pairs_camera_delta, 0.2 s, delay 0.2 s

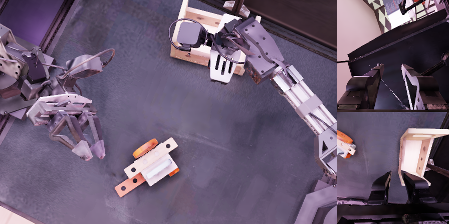R 112 -123 1081, -17 14 97, 21 -96 18, 25. L -128 70 781, 66 68 -31, 42 1 91, 33. Camera 1212, 0 -18 -98

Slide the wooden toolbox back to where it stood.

done
